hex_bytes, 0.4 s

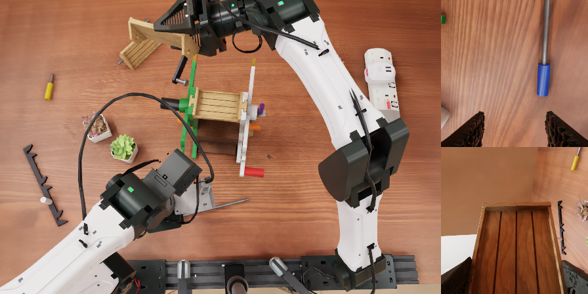R -96 559 379, -95 30 -10, 29 95 10, 62. L -118 772 120, 2 99 17, 18 16 -97, 42. Camera 880, -1 95 30, 100 1 0

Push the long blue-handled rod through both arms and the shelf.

800800800800800800C597ED8878EE7457777D48C7
